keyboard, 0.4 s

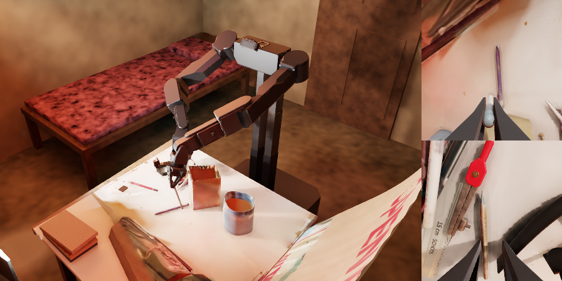R -142 1238 1573, -1 100 -1, -98 0 19, 26. L -164 1125 1306, -24 90 -36, -31 28 91, 9. Camera 1255, 0 56 83, 100 0 0

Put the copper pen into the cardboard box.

R> a1 f2 x26 L> d6 f3 s1 q2 l3 x9
